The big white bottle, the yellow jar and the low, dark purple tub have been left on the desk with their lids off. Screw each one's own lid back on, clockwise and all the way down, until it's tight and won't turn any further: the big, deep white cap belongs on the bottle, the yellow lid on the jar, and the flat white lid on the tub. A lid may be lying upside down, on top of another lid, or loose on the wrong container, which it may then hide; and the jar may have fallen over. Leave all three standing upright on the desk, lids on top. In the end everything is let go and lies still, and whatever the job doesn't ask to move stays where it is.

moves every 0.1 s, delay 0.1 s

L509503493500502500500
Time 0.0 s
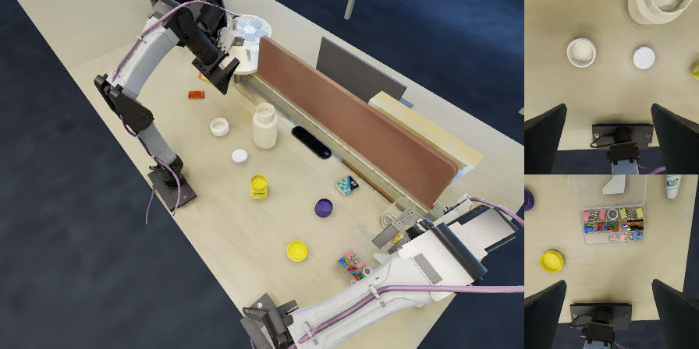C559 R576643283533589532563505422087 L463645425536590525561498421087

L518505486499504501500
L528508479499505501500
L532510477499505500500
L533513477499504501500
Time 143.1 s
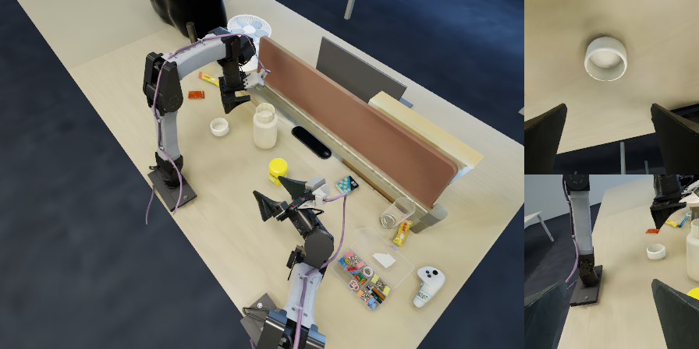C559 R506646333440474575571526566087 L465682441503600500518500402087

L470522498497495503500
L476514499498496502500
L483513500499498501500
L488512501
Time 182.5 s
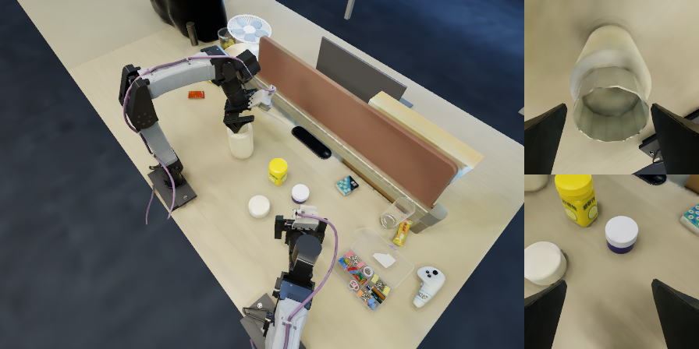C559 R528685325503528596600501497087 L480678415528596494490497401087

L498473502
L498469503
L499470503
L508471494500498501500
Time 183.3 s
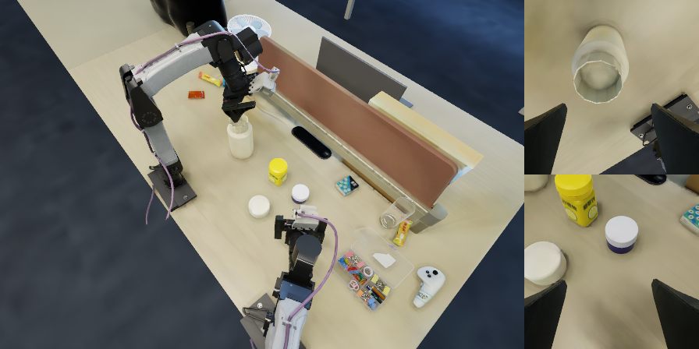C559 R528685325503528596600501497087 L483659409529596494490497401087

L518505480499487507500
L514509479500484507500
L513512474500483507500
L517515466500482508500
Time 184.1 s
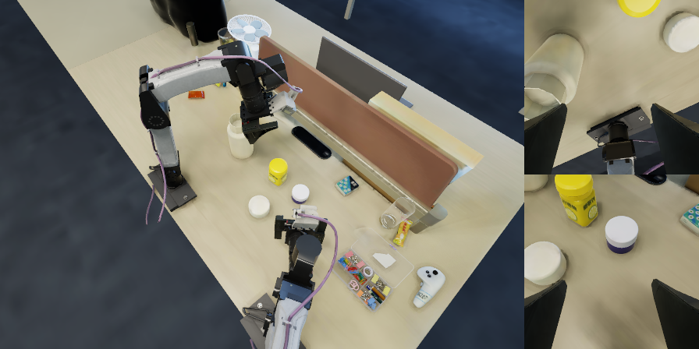C559 R528685325503528596600501497087 L493663389521598496511494401087

L501526478500484510500
L502529478501485509500
L502531475502485509500
L502535467501485510500
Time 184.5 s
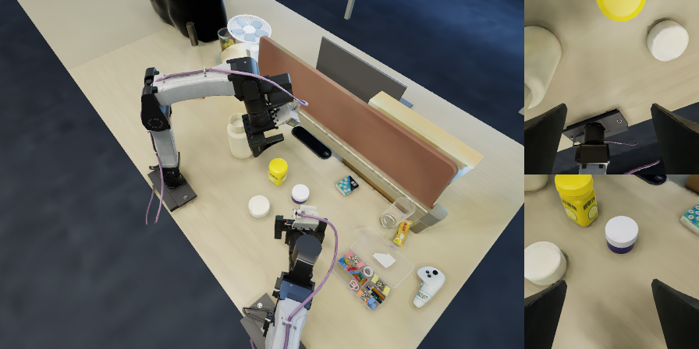C559 R528685325503528596600501497087 L494669380517598496523492403087

L501529476501487509500
L501529477502486509500
L501530473502485509500
L501533466502485510500
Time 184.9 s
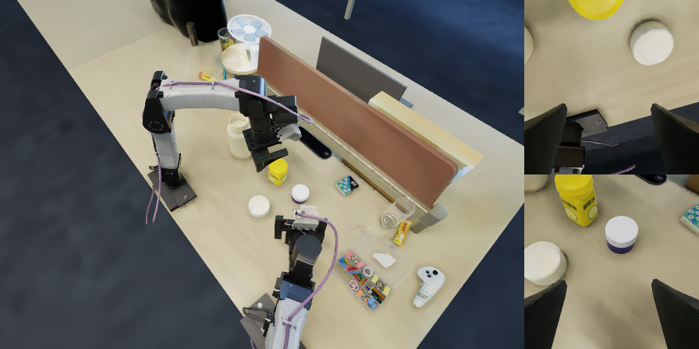C559 R528685325503528596600501497087 L494675370512599496532492406087

L500528475502487509500
L500529476502486508500
L501531474502485508500
L501534469502485509500
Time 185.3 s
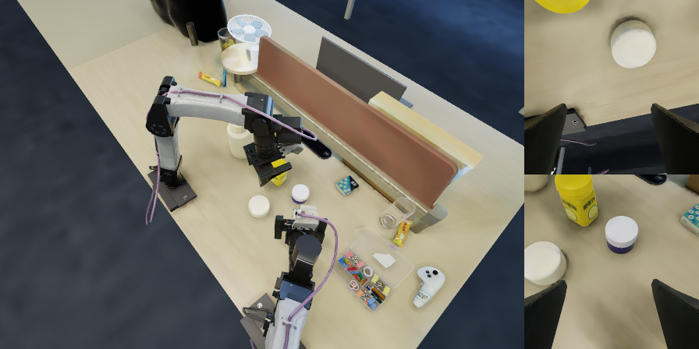C559 R528685325503528596600501497087 L495680361508600495541493409087

L499531476503487509500
L498531483503488508500
L498531489503490506500
L497532491503492506500
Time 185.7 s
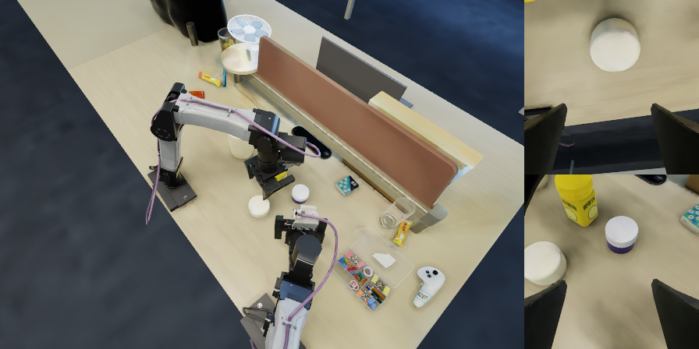C559 R528685325503528596600501497087 L496687352505600495551494414087

L495531492503494507500
L495527494503495507500
L495522496503496506500
L495520498503497505500
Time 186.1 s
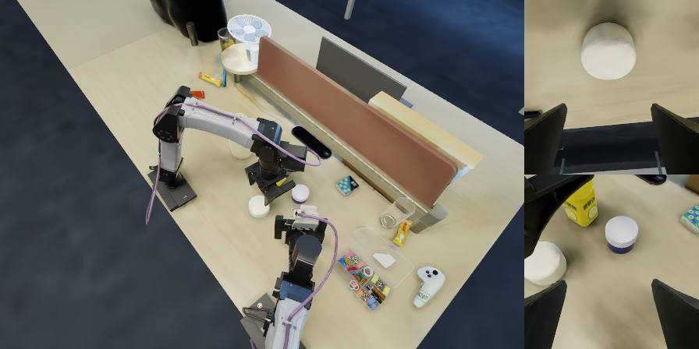C559 R528685325503528596600501497087 L496692350503600496555495417087

L495521498503498505500
L494522499503499505500
L493523499503499505500
L493523500503499505500
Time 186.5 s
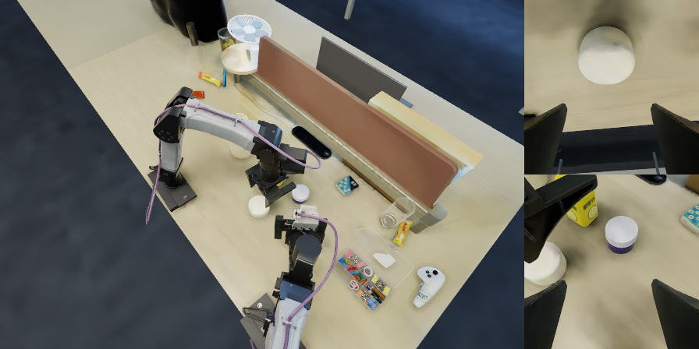C559 R528685325503528596600501497087 L497695349503600496556495417087

L493520500503499505500
L493517500503499505500
L494515500503499505500
L494515500503499505500
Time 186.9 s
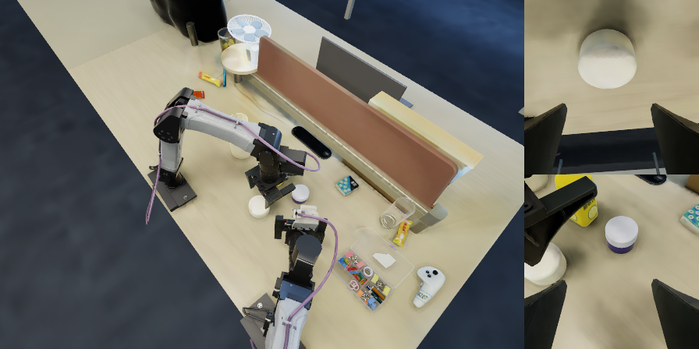C559 R528685325503528596600501497087 L496696349503600496556495417087

L494515500503499505500
L494515500503499505500
L494515500503499505500
L494514500503499505500
L495512500503499504500
L497506501502499502500
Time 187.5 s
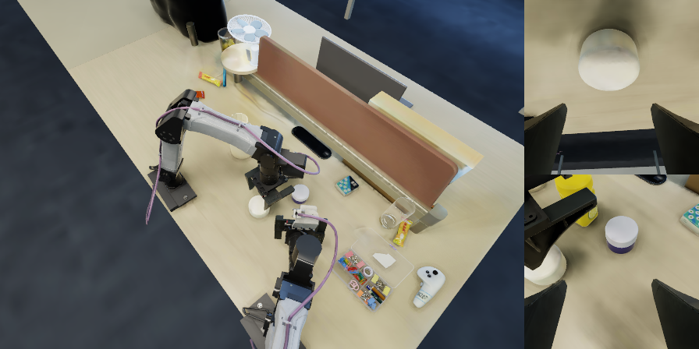C559 R528685325503528596600501497087 L495699349500600496556497417087

L499503501
L499503502
L499503502
L499503502
L499503502
L499503501
L499503502
L499503502
L499502502
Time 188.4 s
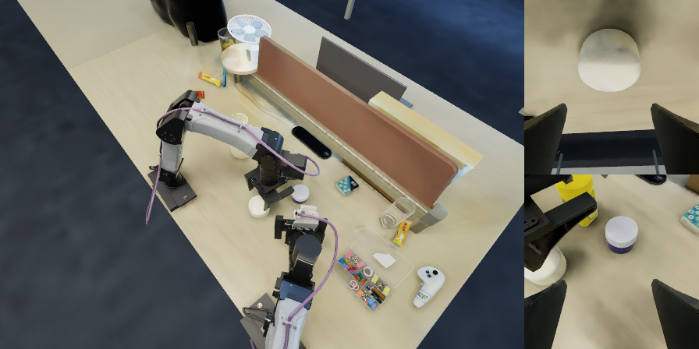C559 R528685325503528596600501497087 L495699349499600497557498418087

L499502501
L499502501
L499502501
L499502502
L499502502
L499502502
L500502501
L500506500502504500500
L501510499501507500500
L500521499501509501500
L498527500501509501500
L497527501501508502500
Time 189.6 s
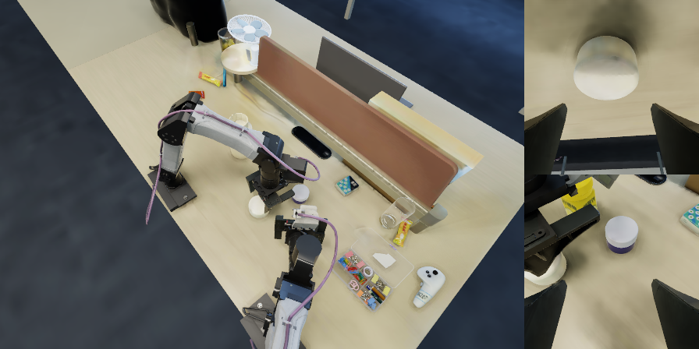C559 R528685325503528596600501497087 L496704348500600497554498416087

L496523501501506502500
L498518501501505501500
L498515501501504501500
L498511501501503500500
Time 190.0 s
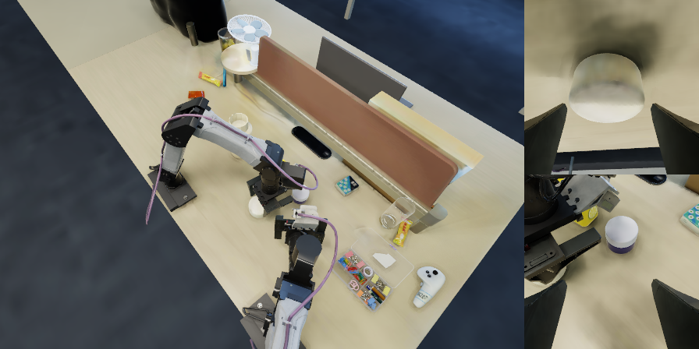C559 R528685325503528596600501497087 L495711348499600497550498414087

L498510501501503500500
L498509501501503500500
L499509501
L498508502
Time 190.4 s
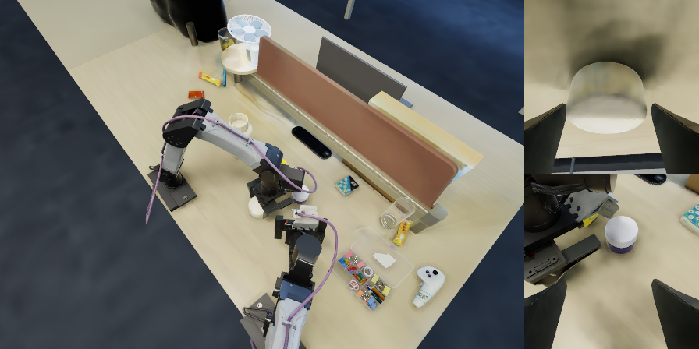C559 R528685325503528596600501497087 L495714348499600497550498413087

L498507502
L499507502
L499506501
L499504502
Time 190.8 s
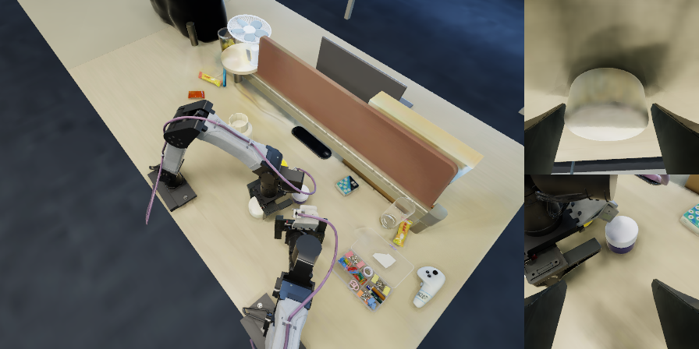C559 R528685325503528596600501497087 L495716348499600497550498413087

L499502502
L500502501
L500501501
L499501502
L500501501
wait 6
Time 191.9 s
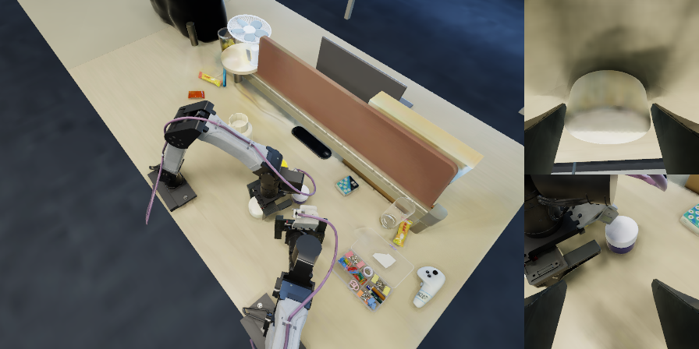C559 R528685325503528596600501497087 L495717348499600498549499413087

hold
hold
hold
L500500500500500500460
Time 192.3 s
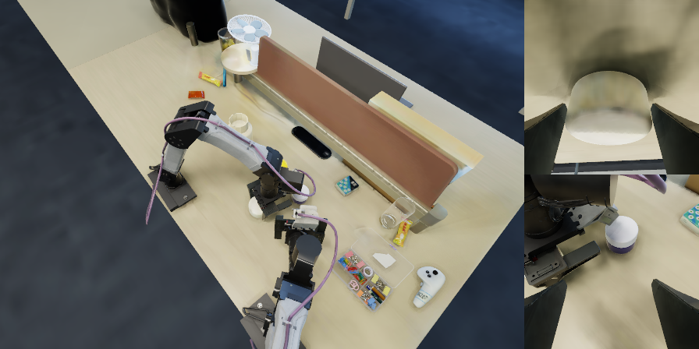C559 R528685325503528596600501497087 L495717349499600498548499412087

L500500500500500500460
L500500500500500500460
L500500501500499500460
L500500500500499501460
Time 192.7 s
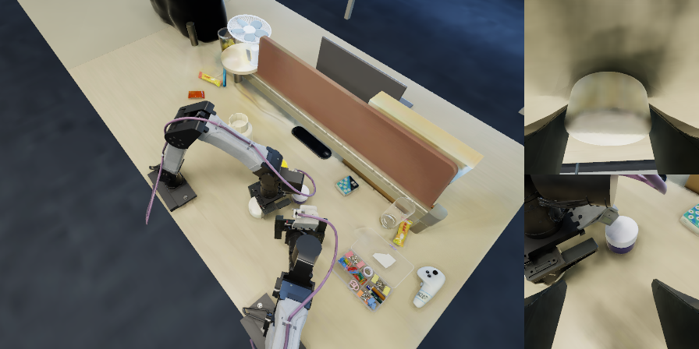C559 R528685325503528596600501497087 L495717348499600498548499412073

L500494500
L500488500
L502478500
L507467499499499497490
L509456498500495493490
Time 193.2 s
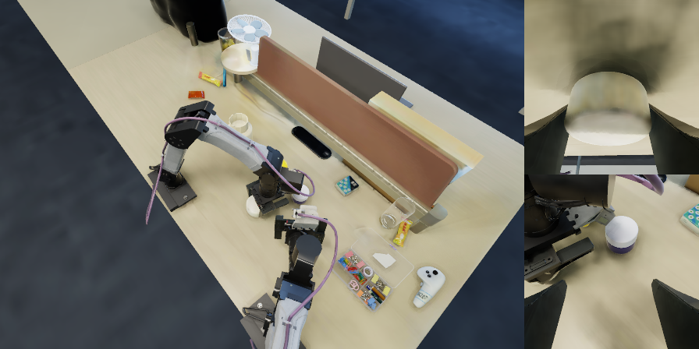C559 R528685325503528596600501497087 L493715349494600499548502412073

L508448498500491491490
L509449497500490489490
L510447499500485487490
L506446502500481487490
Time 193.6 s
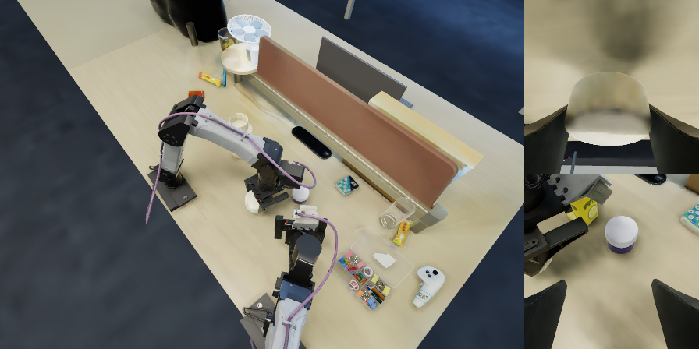C559 R528685325503528596600501497087 L492706349495600501551503414073

L505453503500482489490
R495498510 L507452508500478487490
R489496520500499500500 L505452515500475488490
R483496530 L503455521499474489490
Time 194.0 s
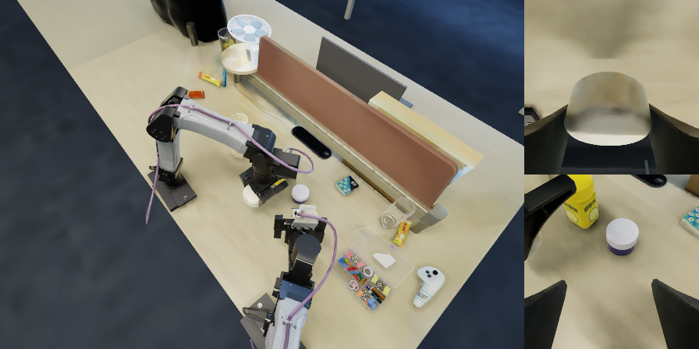C559 R527685327502527596600500498087 L491694350502600503564501423073

R482490537502501500500 L506457525499474488490
R483485541504503499500 L505462526499476490490
R491485530503504500500 L504471518499482492490
R491488529502505500500 L503472520498483492490
